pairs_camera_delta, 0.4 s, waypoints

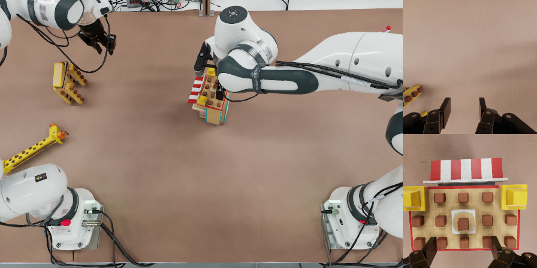R 83 -165 956, 2 38 93, 27 -89 36, 77. L -385 -332 1022, 2 36 93, 98 17 -8, 44. Camera 1038, -1 -35 -94

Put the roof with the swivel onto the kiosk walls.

R: position x=-4 y=-5 z=-4 rotation rx=+2.0 ry=-0.8 rz=-0.8 grip=-41 | L: position x=+0 y=+0 z=+0 rotation rx=+0.0 ry=+0.0 rz=+0.1 grip=-1
